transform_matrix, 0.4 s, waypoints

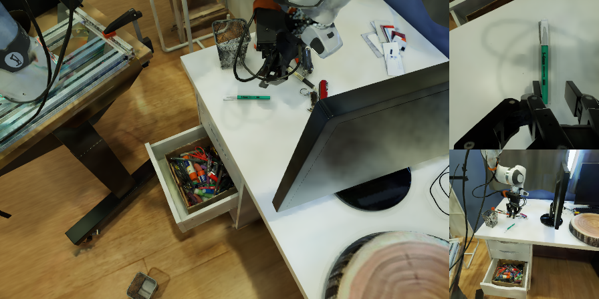R 402 -426 89, -23 26 -94, 76 65 0, 33. Camera -42 -685 662, 34 31 -89, 66 -75 0
matrix: -0.609 0.760 -0.226 0.402 0.714 0.650 0.261 -0.426 0.345 -0.002 -0.939 0.089; gripper: 0.033

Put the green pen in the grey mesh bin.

matrix: -0.612 0.759 -0.224 0.402 0.712 0.651 0.261 -0.422 0.344 0.001 -0.939 0.012; gripper: 0.032
